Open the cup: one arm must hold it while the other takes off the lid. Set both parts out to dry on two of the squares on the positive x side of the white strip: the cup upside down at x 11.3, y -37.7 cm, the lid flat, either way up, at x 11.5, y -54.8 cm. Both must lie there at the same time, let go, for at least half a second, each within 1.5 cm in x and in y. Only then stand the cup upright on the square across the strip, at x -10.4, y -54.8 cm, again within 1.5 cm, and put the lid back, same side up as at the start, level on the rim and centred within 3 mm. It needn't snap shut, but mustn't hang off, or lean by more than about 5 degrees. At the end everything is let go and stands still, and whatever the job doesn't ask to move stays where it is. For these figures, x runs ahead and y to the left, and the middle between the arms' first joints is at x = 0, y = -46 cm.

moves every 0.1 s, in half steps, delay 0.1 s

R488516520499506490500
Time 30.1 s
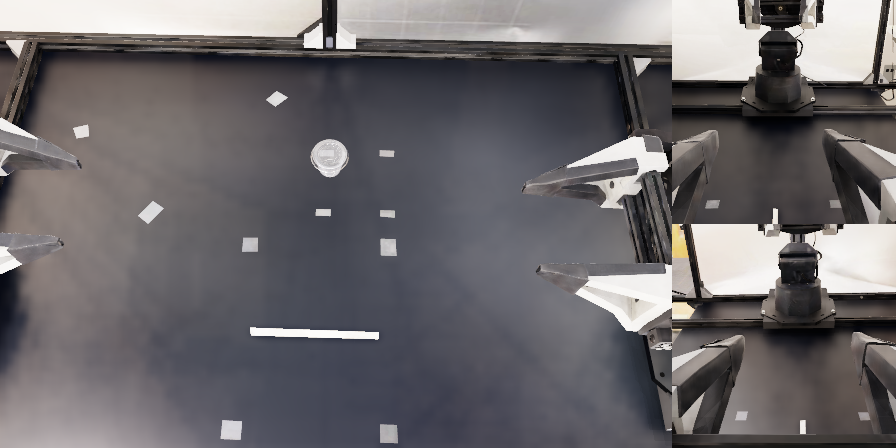C564 R534600300400497501501502600059 L453600305600500497497500400058

R476534539500514480500
R466540556499518476500
R463536559499518476500
R461534561499518478500
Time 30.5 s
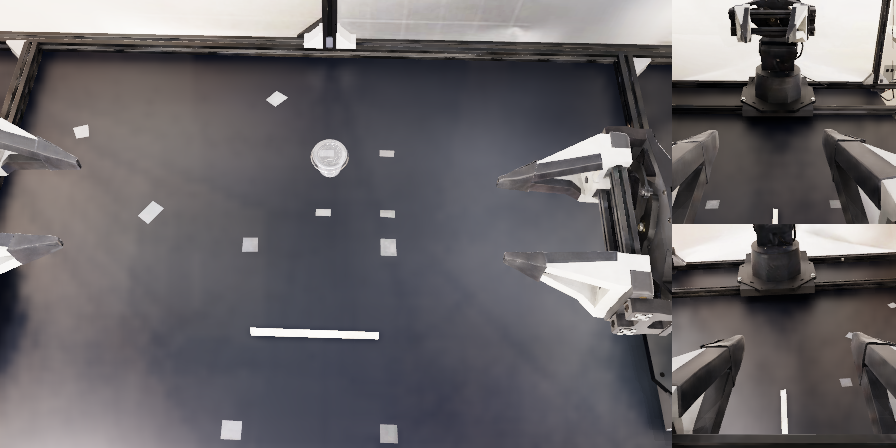C564 R530608307401510509509503600059 L453600305600500497497500400058

R474516539500512486500
R472514538499512488500
R467522544496512484500
R462530557496516480500
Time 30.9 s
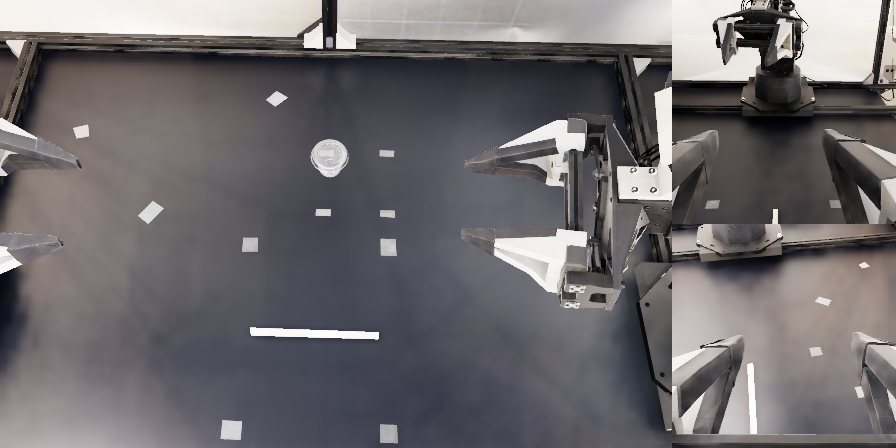C564 R525615315404523516517502598059 L453600305600500497497500400058

R475514541499510488500
R472514540499508488500
R467522546496510484500
R460530557496514480500
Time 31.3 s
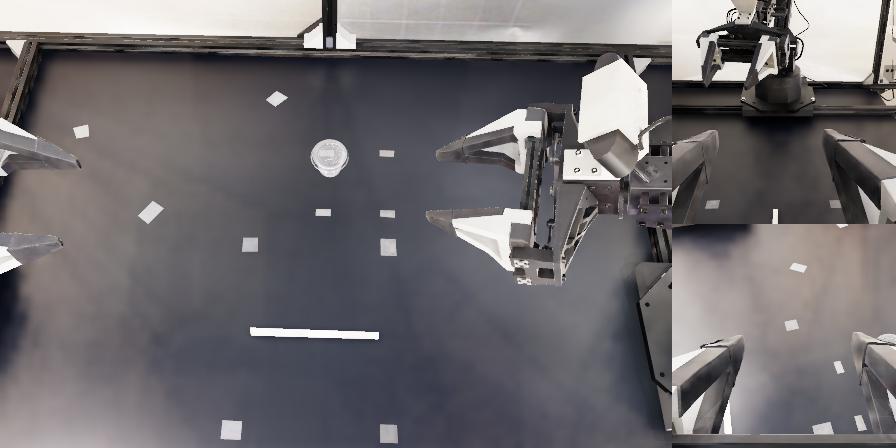C564 R521623322409536522524502597059 L453600305600500497497500400058

R473514542499510488500
R472514540497508488500
R467520546494508485500
R462530557494510481500
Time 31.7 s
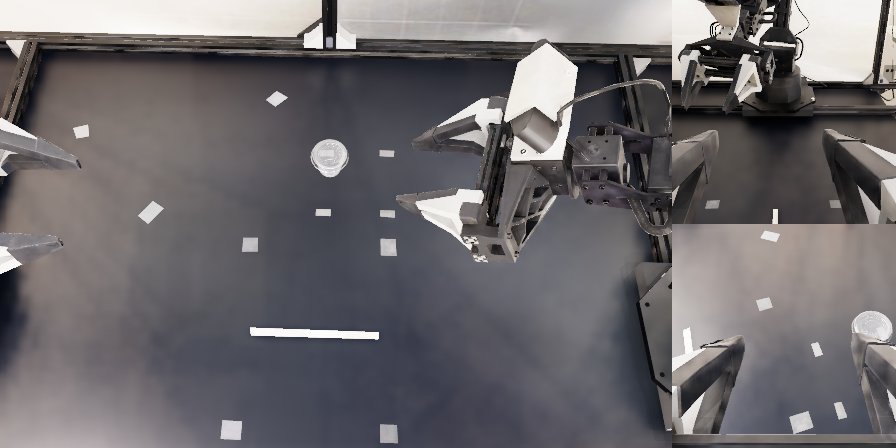C564 R516630330416547526531502595059 L453600305600500497497500400058

R473512542497506488500
R472512540497506488500
R465518546494506485500
R460528557492508481500
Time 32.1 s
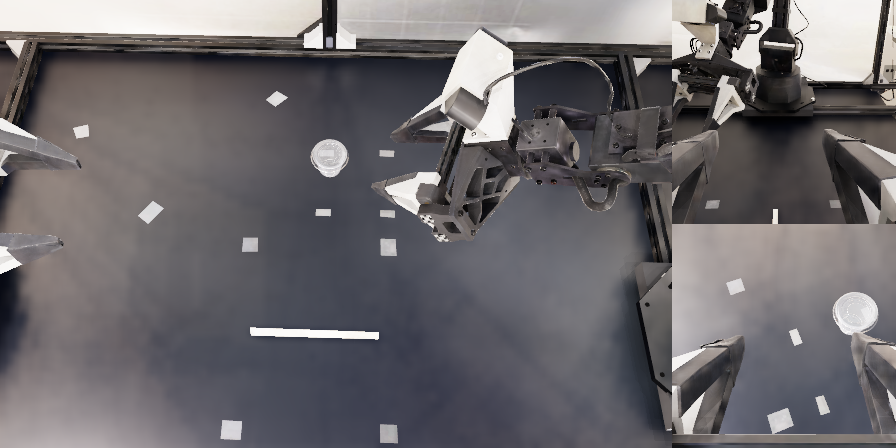C564 R511638337424559528536502593059 L453600305600500497497500400058

R473512542495506489500
R473512542491508491500
R467520546490508487500
R462528555490508481500
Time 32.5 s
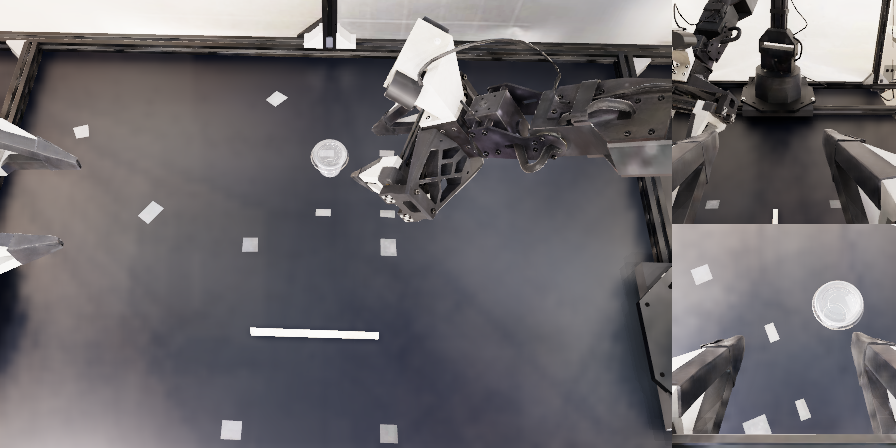C564 R507646345433569528540502592059 L453600305600500497497500400058

R472510540497506488500
R474510535497504490500
R472512536495504489500
R472514540495504489500
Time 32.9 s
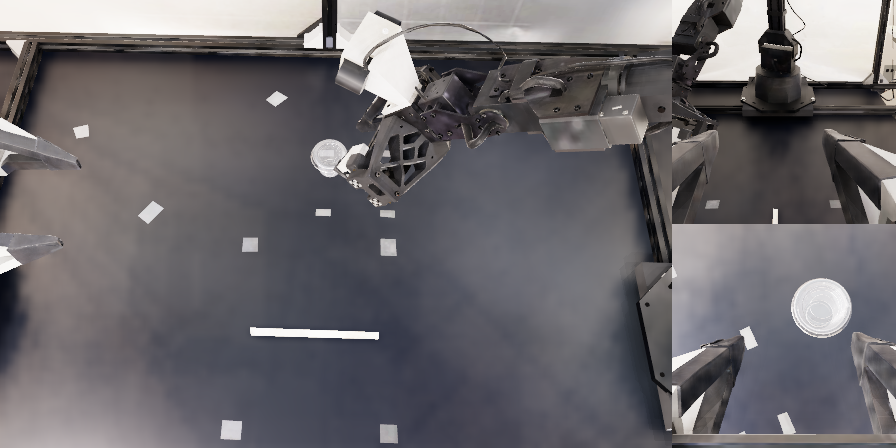C564 R503654351443578526543502590059 L453600305600500497497500400058

R476508535497504490500
R477498529497504494500
R481494522497502492500
R484490520497502492500
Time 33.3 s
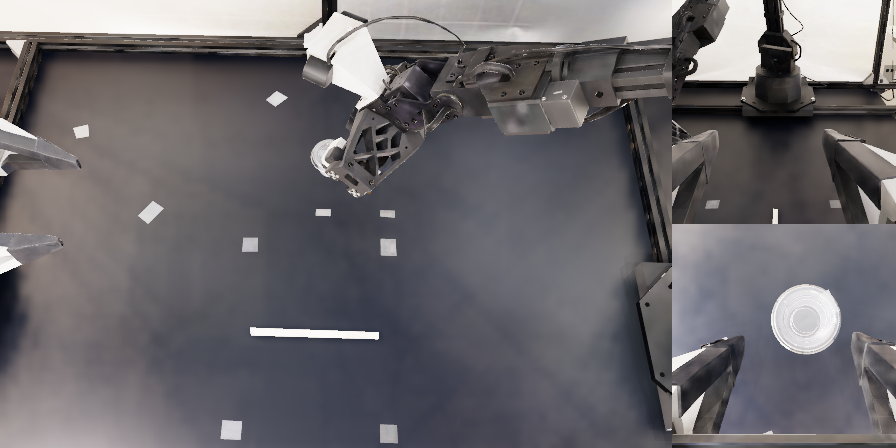C564 R500660356452584523546502589059 L453600305600500497497500400058

R486488516497502494500
R486486514498502496500
R488482516498502496500
R488482514498502496500
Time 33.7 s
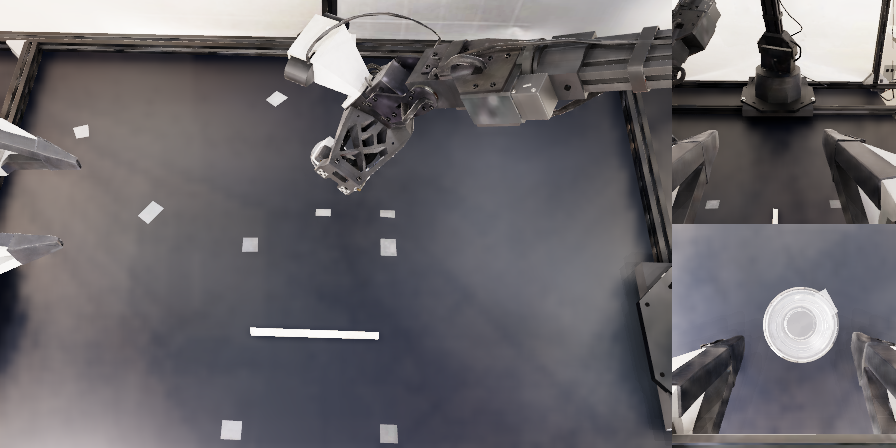C564 R500664357459589520546502589059 L453600305600500497497500400058

R488482514498502496500
R489476511
R489470509
R489466509503500508500
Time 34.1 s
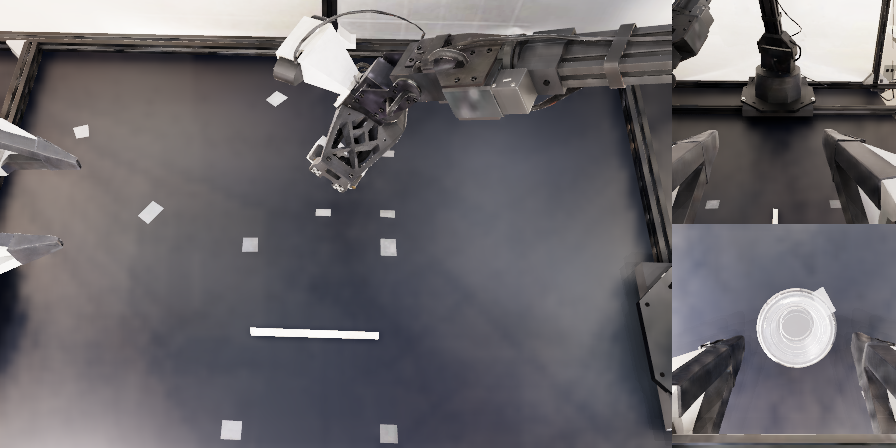C564 R499666358464591518547502588059 L453600305600500497497500400058

R489468507503500508500
R489468509505500507500
R489468507505500507500
R491468507505500505500
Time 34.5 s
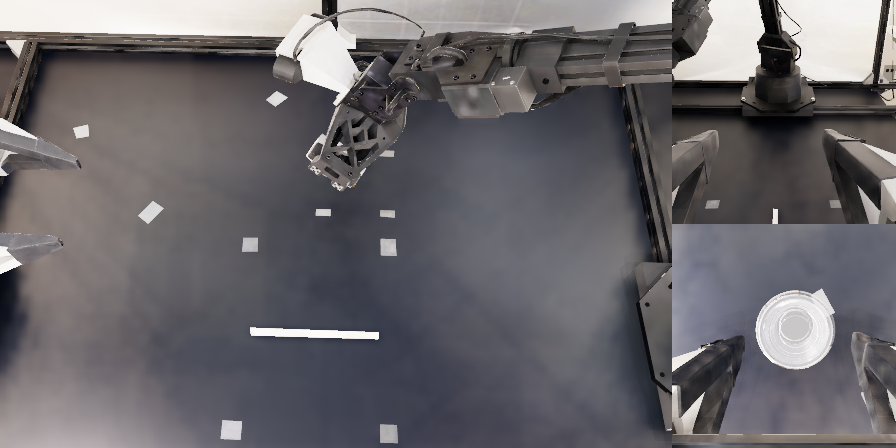C564 R499666359463591518547502588059 L453600305600500497497500400058

R493472505503500506500
R494478503
R498488500
R500494502
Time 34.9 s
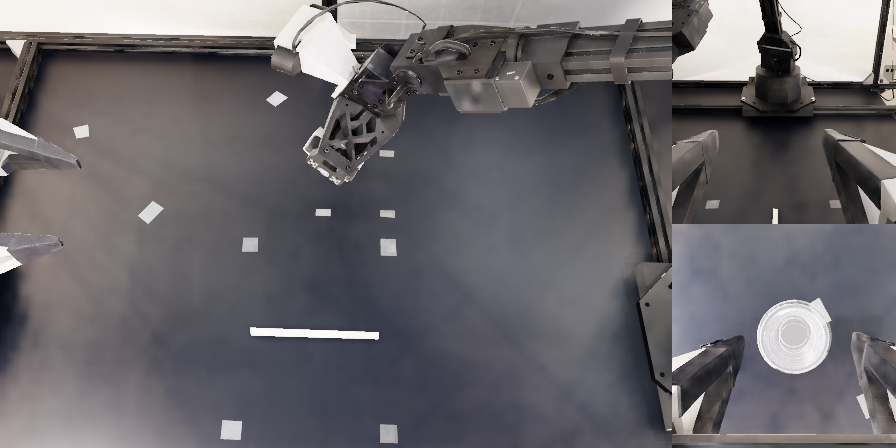C564 R498663359461590519547502588059 L453600305600500497497500400058

hold
hold
hold
hold
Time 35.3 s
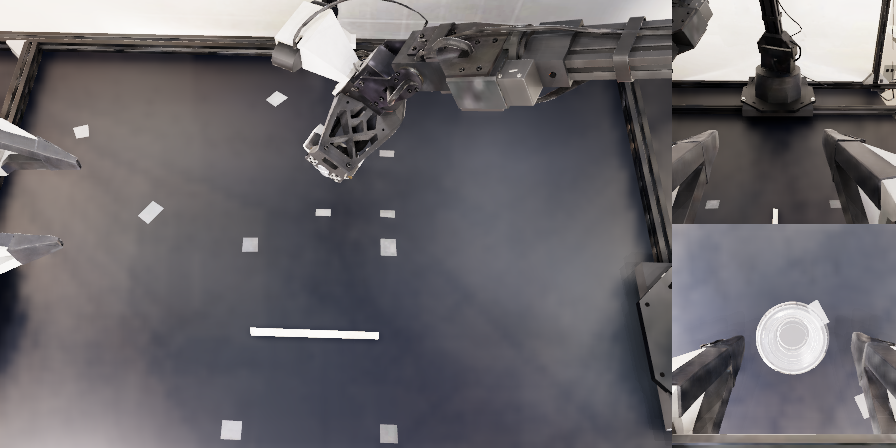C564 R498662360461590519547502588059 L453600305600500497497500400058

hold
R500514498
R498524496
R499528494
R503536492
R505544489497498494500
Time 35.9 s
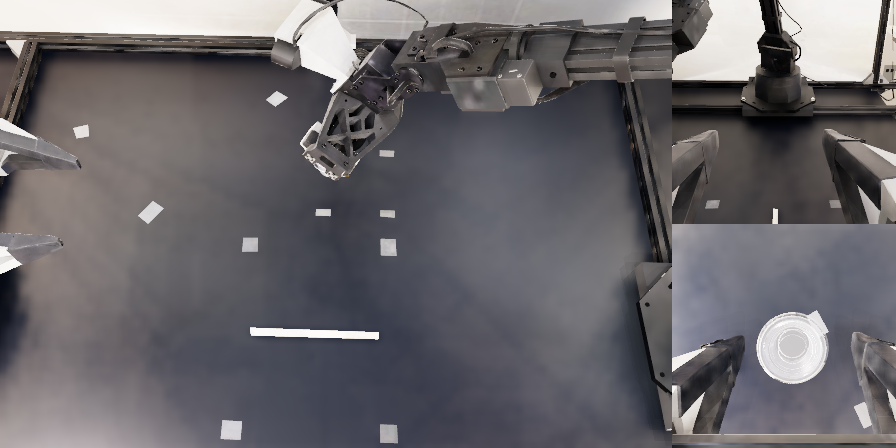C564 R497662360458589520547502588059 L453600305600500497497500400058

R507546489497498492500
R507544489497498492500
R507544489497500494500
R507544489497500494500
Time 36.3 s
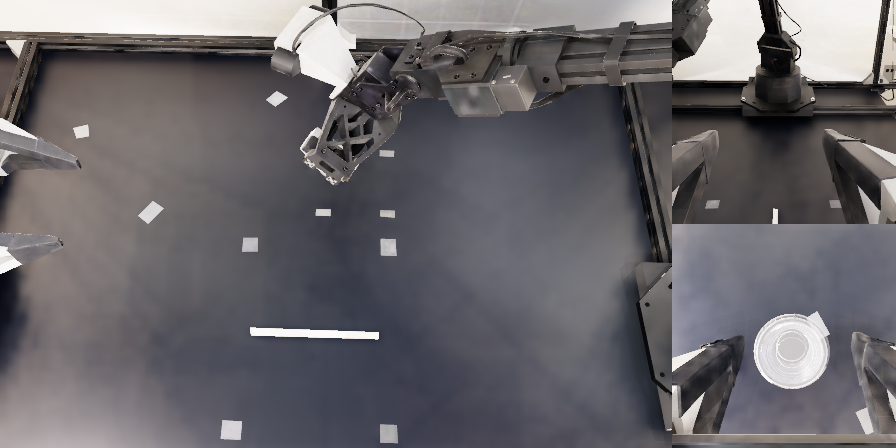C564 R497664361459589521547501588059 L453600305600500497497500400058

R509542489495500495500
R509534489495500495500
R507530489497498492500
R507528489497498492500
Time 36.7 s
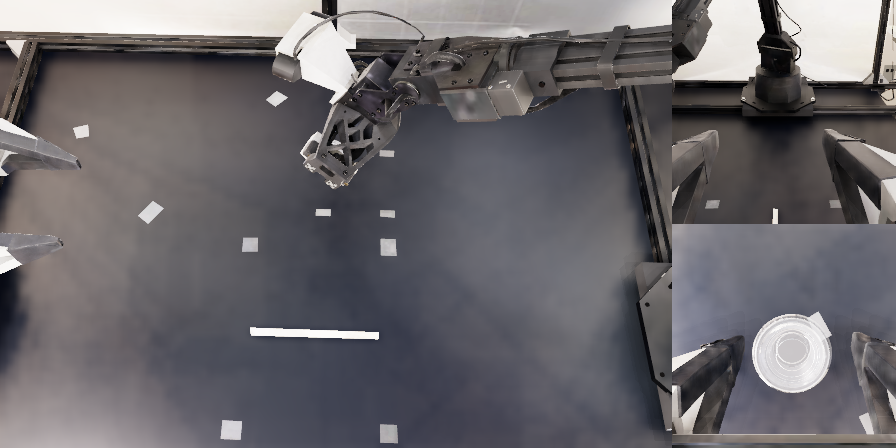C564 R497666361458589521547502588059 L453600305600500497497500400058

R507526489497498494500
R505526489497500494500
R505520491
R503514492
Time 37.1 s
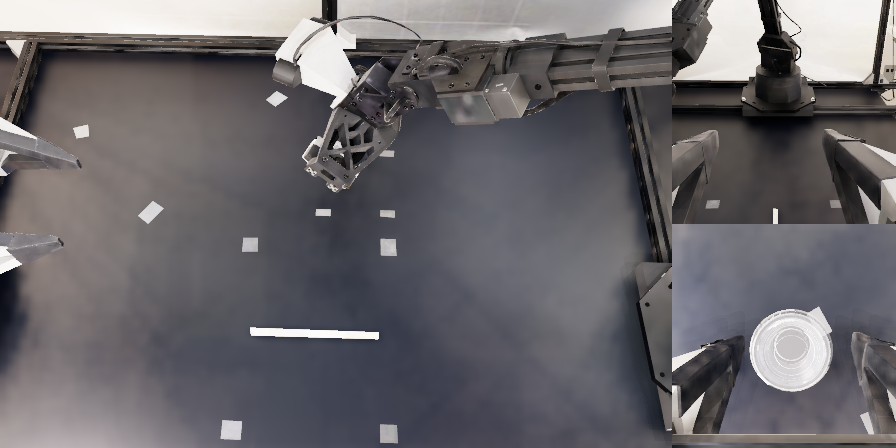C564 R497668360460590520547501588059 L453600305600500497497500400058

R503508494
R502504496
hold
hold
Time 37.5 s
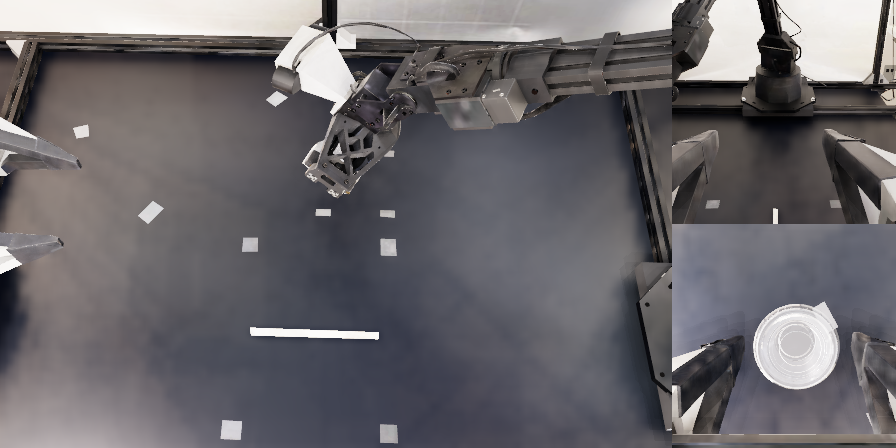C564 R498670359461590519547501588059 L453600305600500497497500400058

hold
hold
R500500500500500500492
R500500500500500500492
R500500500500500500484
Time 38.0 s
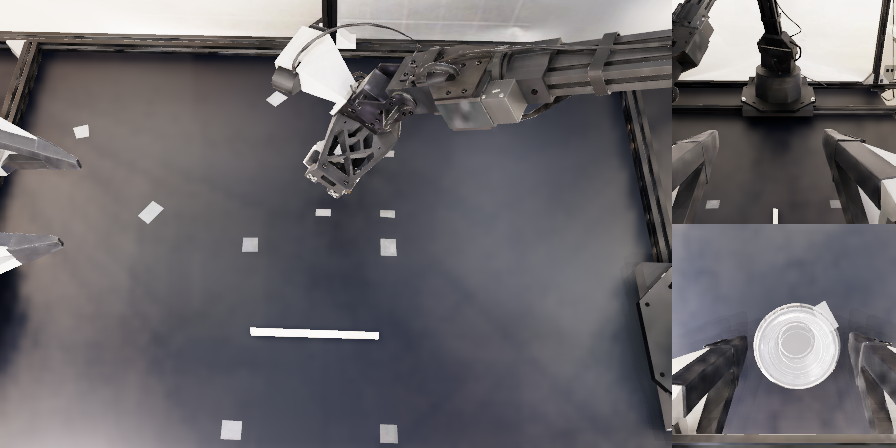C564 R498670359461590519547501588054 L453600305600500497497500400058

R500500500500500500484
R500500500500500500484
R500500500500500500484
R500500500500500500492
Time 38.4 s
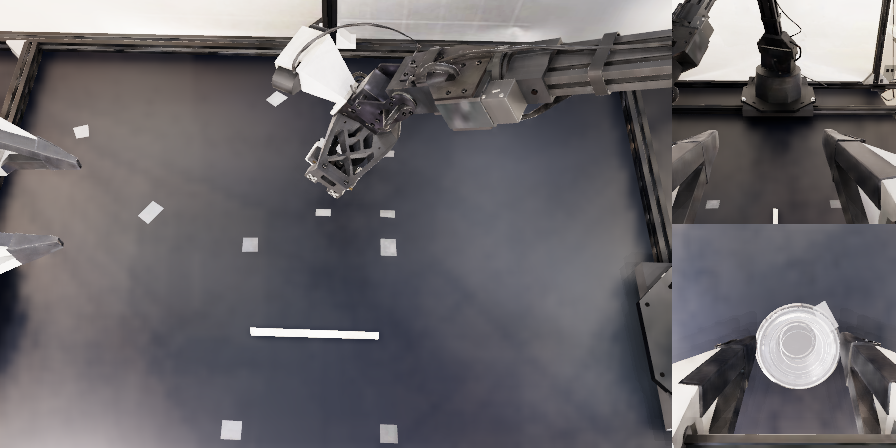C564 R498670359461590519547501588045 L453600305600500497497500400058

R500500500500500500492
R500482496505498509492 L506504499500500500492
R499466492511498521490 L510508499500500498492
R499444478516494530490 L518512498500500498491
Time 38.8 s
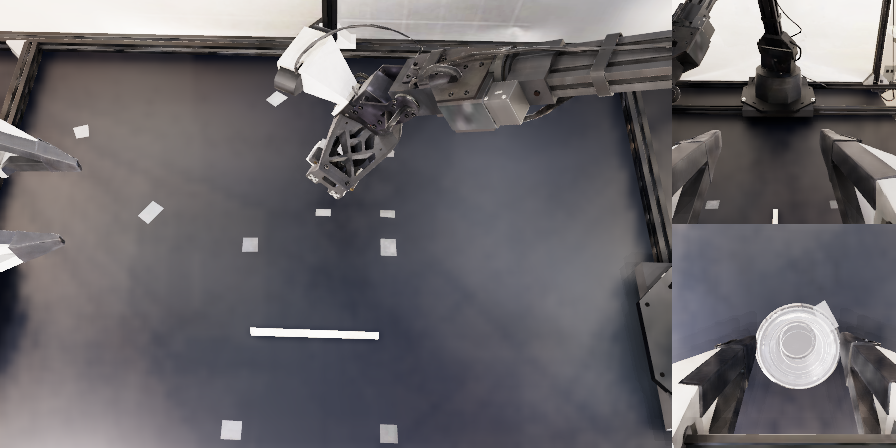C564 R498670359459589520547501588045 L453600305600499497497500400053

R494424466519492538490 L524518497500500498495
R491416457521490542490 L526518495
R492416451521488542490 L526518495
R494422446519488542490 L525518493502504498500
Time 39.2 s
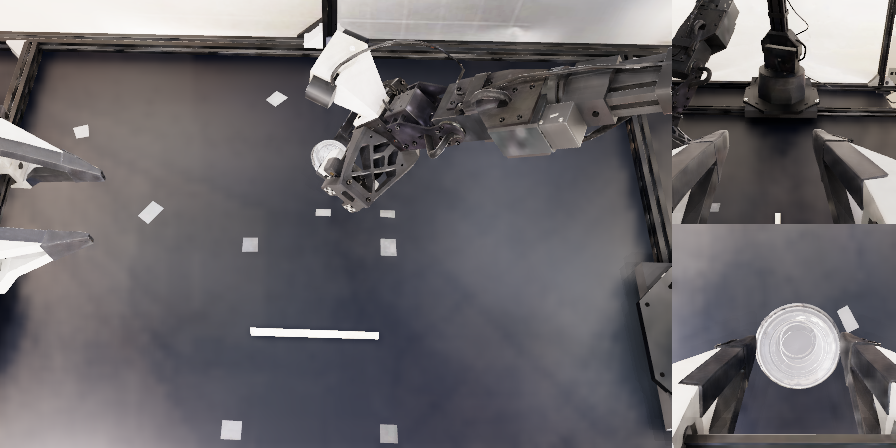C564 R498660352441577526542501591045 L457603305600499498498499400047

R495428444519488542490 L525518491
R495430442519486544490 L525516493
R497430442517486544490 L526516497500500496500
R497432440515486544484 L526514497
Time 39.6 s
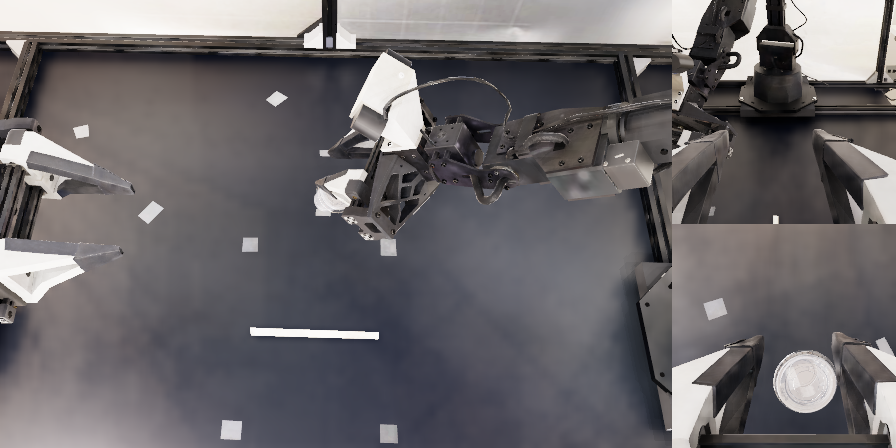C564 R497650342423557528534501594036 L462606304600498497497500400047

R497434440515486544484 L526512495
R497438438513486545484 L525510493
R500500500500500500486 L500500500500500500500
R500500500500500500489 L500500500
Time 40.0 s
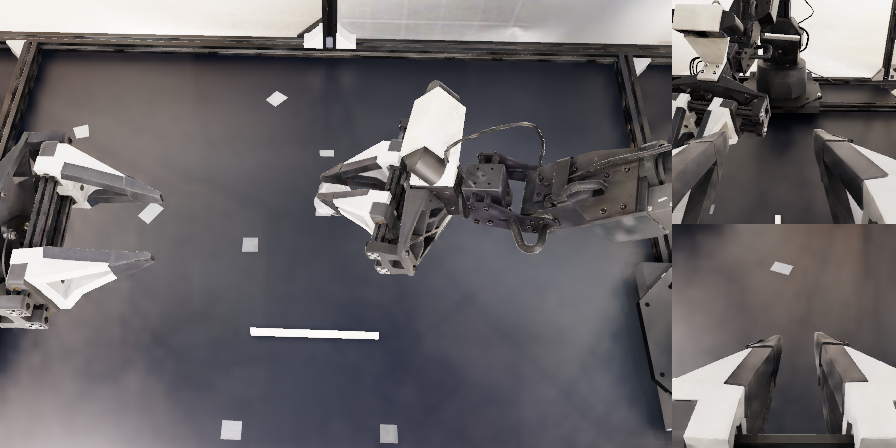C564 R496642331410537524526501597014 L466611305600499498498500400047

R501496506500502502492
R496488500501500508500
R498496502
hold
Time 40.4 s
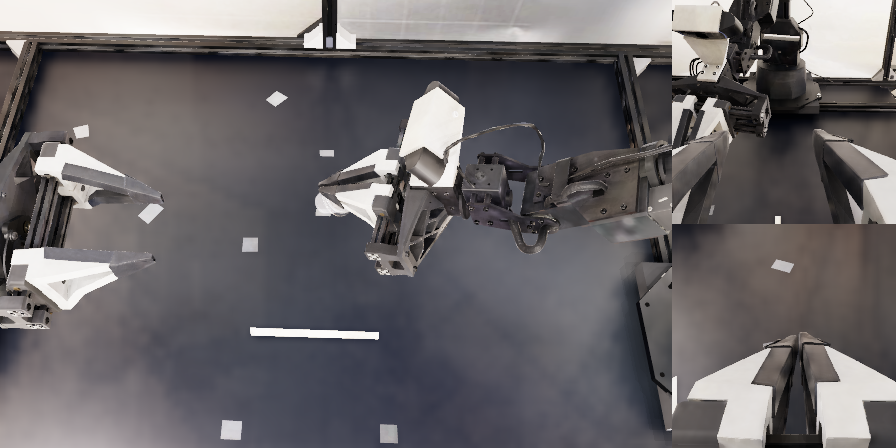C564 R496642331410537524526501597000 L466611305600498498498500400047

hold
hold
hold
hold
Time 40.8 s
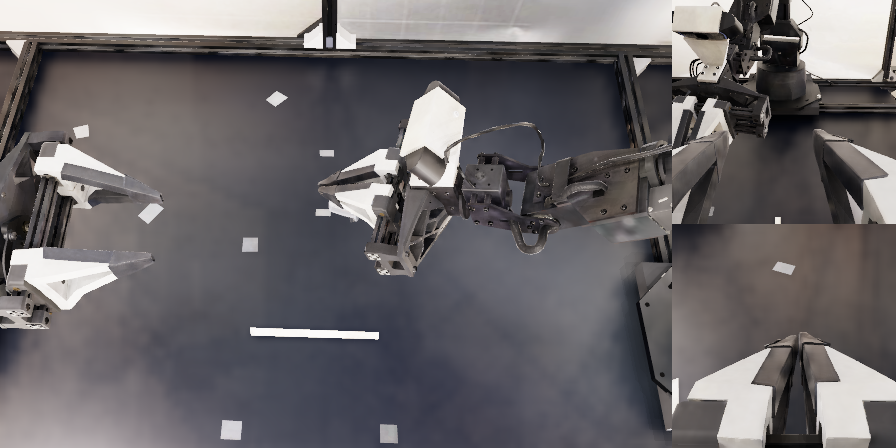C564 R496641331410537524526501597000 L466611305600498498498500400047

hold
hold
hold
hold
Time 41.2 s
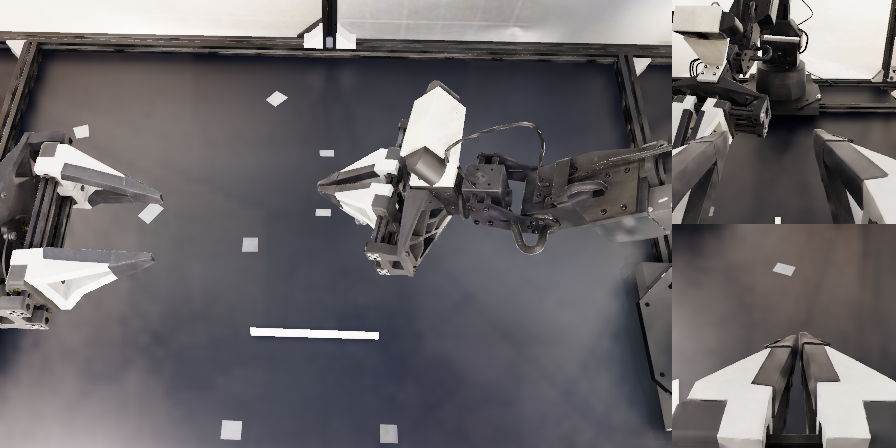C564 R496641331410536524526501597000 L466611305600498498498500400047

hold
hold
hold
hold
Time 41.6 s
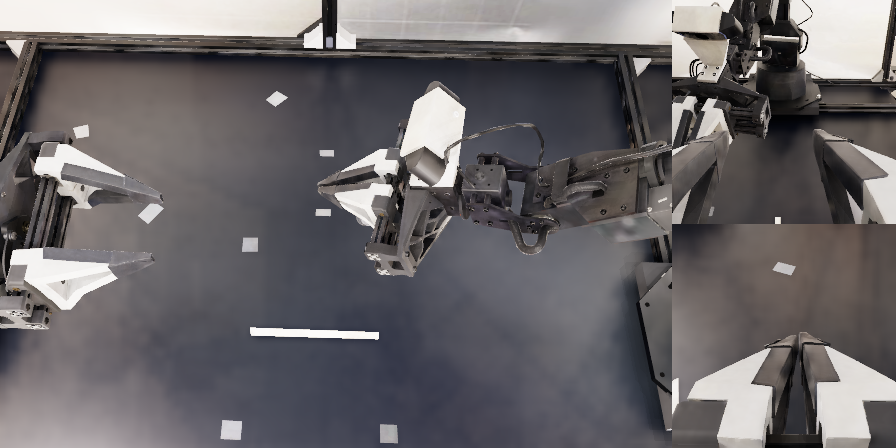C564 R496641331410536524526501597000 L466611305600498498498500400047

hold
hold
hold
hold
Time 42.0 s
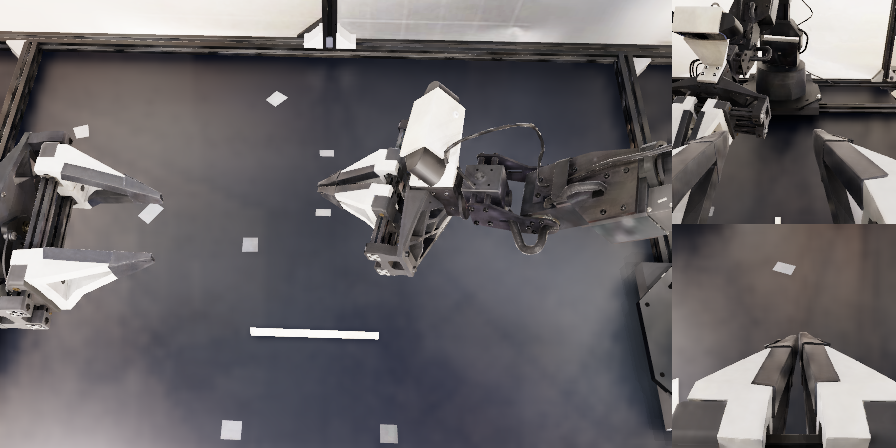C564 R496641331410537524526501597000 L466611305600498498498500400047

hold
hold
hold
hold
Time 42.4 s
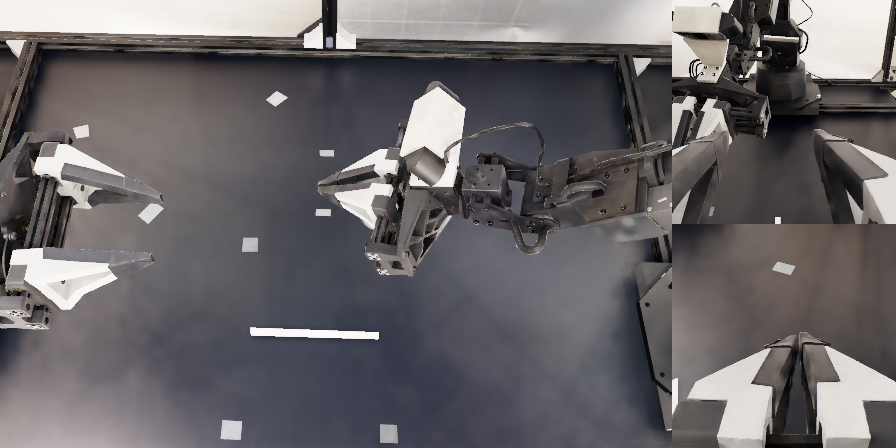C564 R496641331410537524526501597000 L466611305600498498498500400047

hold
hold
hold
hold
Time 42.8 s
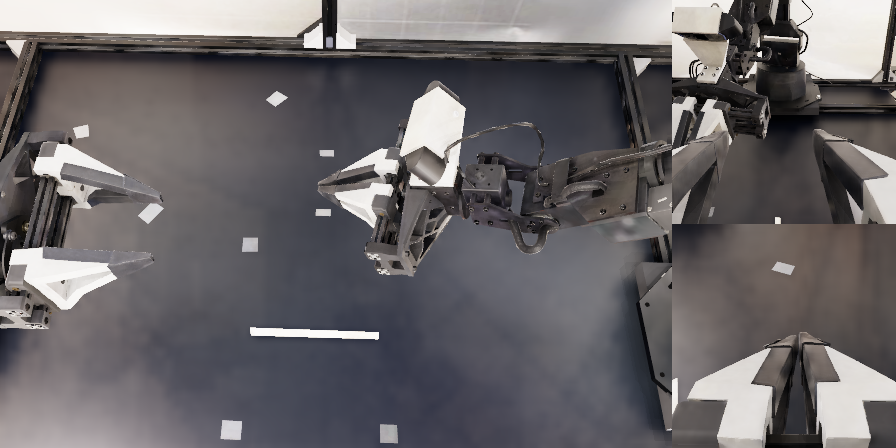C564 R496641332410537524526501597000 L466610305600498498498500400047

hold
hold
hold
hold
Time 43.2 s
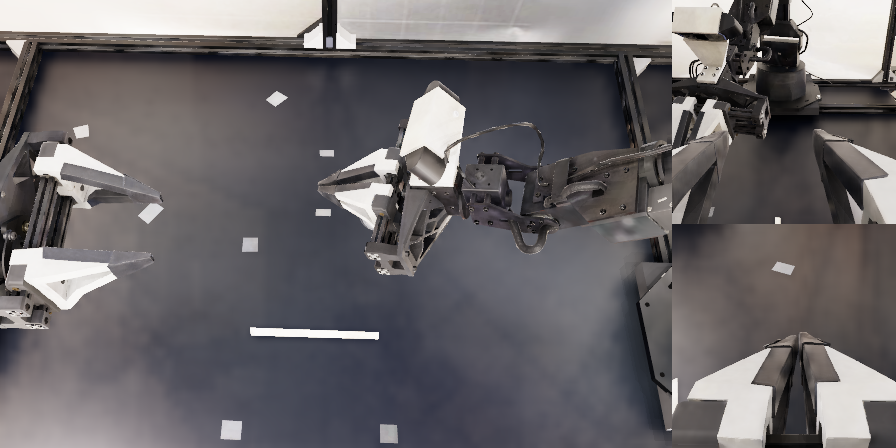C564 R496641332410537524526501597000 L466610305600498498498500400047

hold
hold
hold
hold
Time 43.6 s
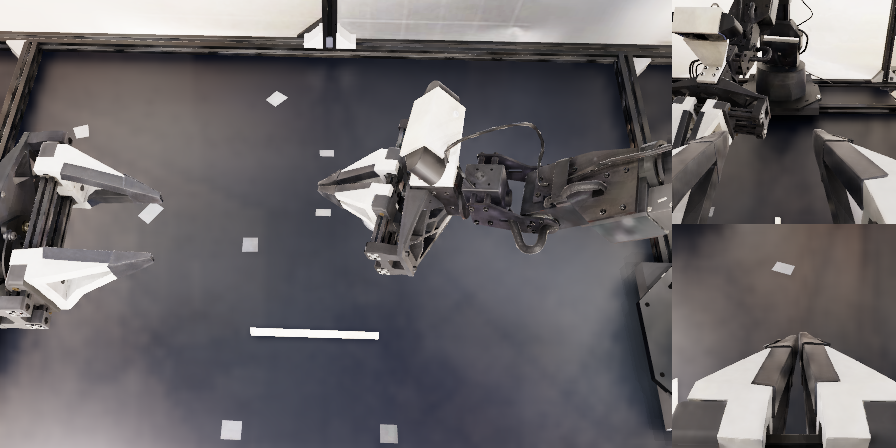C564 R496641332410537524526501597000 L466610305600498498498500400047

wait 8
R521484493502500504540 L513504510499496512500
R543468487503500510540 L527510525499492524500
R559452473503498512540 L536512534499490528500
R560446465506496513527 L541516539499488528500
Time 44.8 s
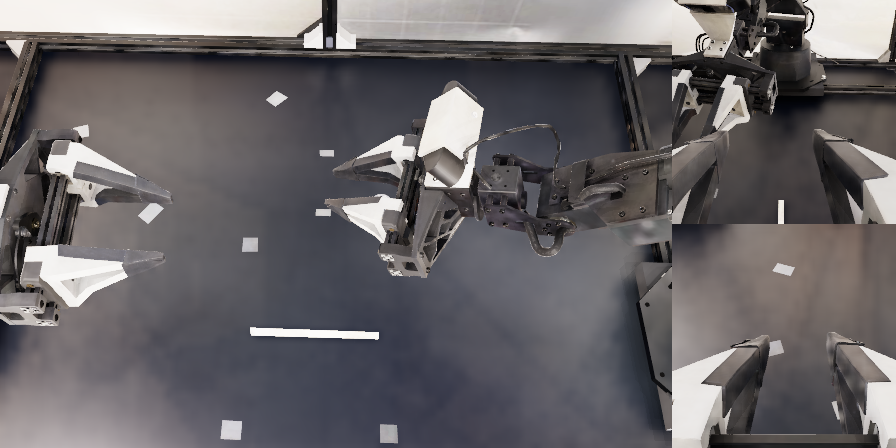C564 R500639330409534524526501597037 L468613307600508500500500400047

R561448456506494513514 L543522539499488528500
R540470467503494508505 L529510525500492516500
R538470463503492508500 L529510525500492516500
R547468456503490508500 L534516528498492520500
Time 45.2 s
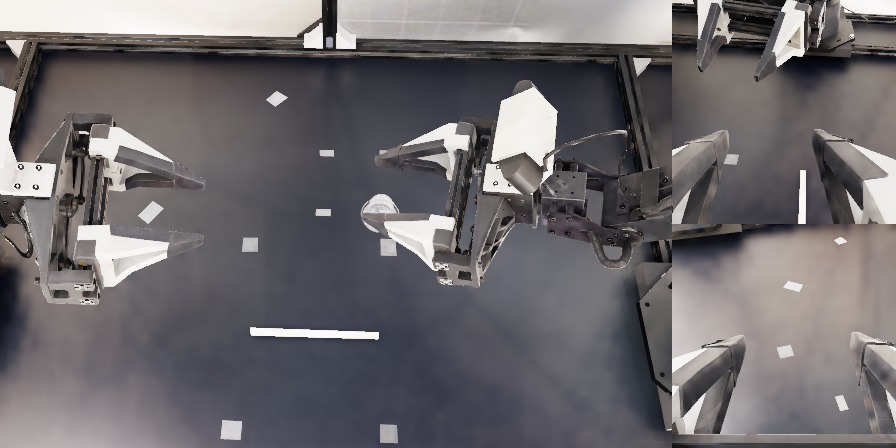C564 R509631325406527523524501597058 L473618312597523505505499400047

R554460445503488510500 L540522535499492524500
R537476459501492506500 L530512529500494516500
R535480460500490504500 L529510527500494516500
R543476455501488506500 L534514528498492520500
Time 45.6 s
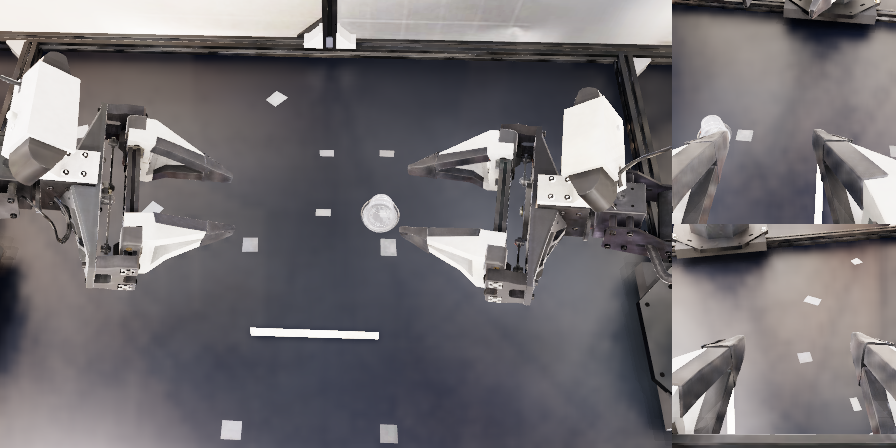C564 R516624318404521518519501598058 L478622316593537508509500400047

R550466446503486508500 L538522534497492525500
R535480460500490504500 L527510525498494514500
R533480458500488504500 L529510527498494516500
R539478453502484504500 L534514528496494521500
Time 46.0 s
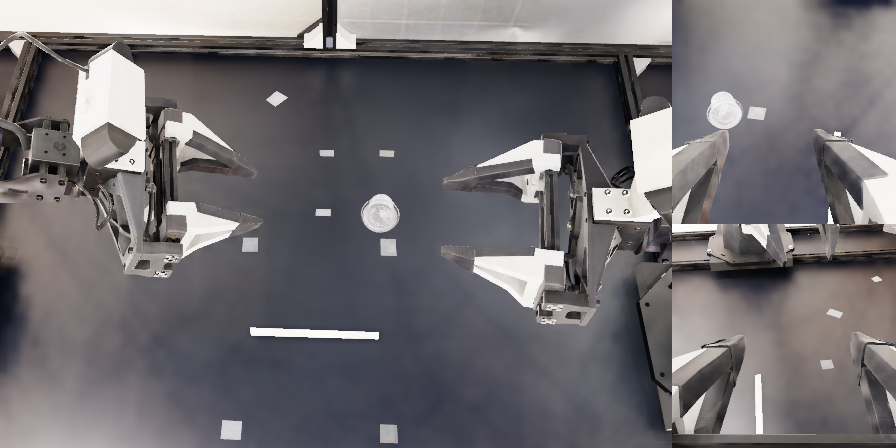C564 R523617311402515512513501599058 L483627320586549511513499401047

R547472442501482506500 L540520533497492525500
R531484458502486504500 L529510525498494514500
R531486456500484504500 L527512527500496516500
R537482451500482504500 L534514528498496518500
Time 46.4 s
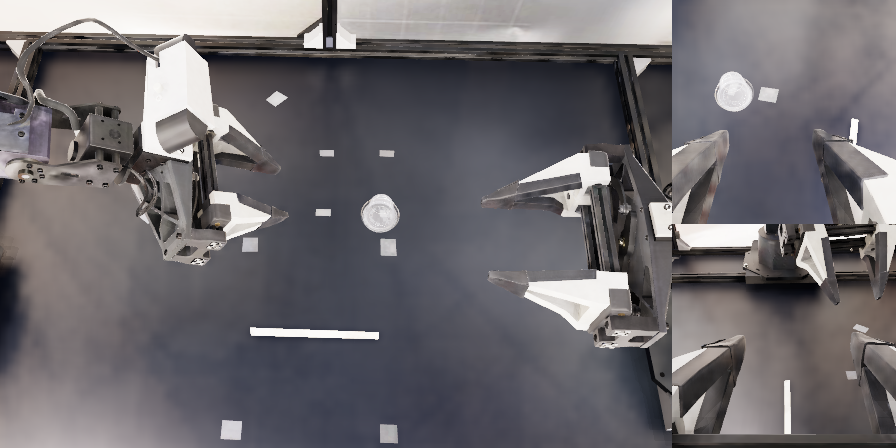C564 R529611303401510504504500600058 L487633324578561512516499401047

R543472440500478504500 L538520534497494525500
R529486456502484502500 L527508525498496514500
R529488456500484502500 L529508523498496514500
R535484452500480502500 L533512526496496519500
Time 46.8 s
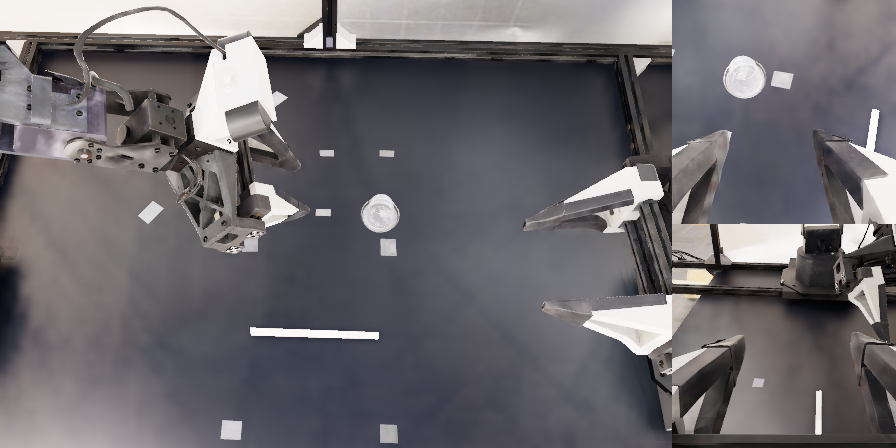C564 R536605295400505494494500600058 L492638328569572513519499402047

R541476439500474504500 L538520534495494525500
R527488456502480500500 L527508525496496515500
R522488463500482502500 L534512528496496519500
R522482463499482506500 L544522533495496527500
